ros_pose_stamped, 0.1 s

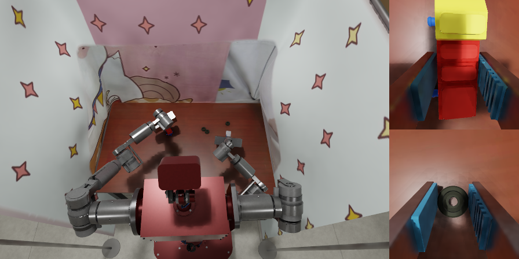R 459 -231 18, 49 -9 -87, -18 -98 1, 27. L 553 131 27, 26 -2 -97, 47 -87 14, 33. Camera -135 -44 1257, 48 0 -88, -3 -100 -2
right_pose: {position: {x: 0.4593, y: -0.2306, z: 0.0185}, orientation: {x: 0.963, y: -0.084, z: 0.255, w: 0.027}}
right_gripper: {position: 0.0268}
left_pose: {position: {x: 0.5531, y: 0.1315, z: 0.0267}, orientation: {x: 0.960, y: 0.249, z: 0.123, w: 0.042}}
left_gripper: {position: 0.0329}

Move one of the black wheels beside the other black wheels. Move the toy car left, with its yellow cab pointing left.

right_pose: {position: {x: 0.4596, y: -0.2303, z: 0.0207}, orientation: {x: 0.963, y: -0.084, z: 0.254, w: 0.026}}
right_gripper: {position: 0.0183}
left_pose: {position: {x: 0.5532, y: 0.1316, z: 0.0275}, orientation: {x: 0.960, y: 0.249, z: 0.123, w: 0.042}}
left_gripper: {position: 0.0204}
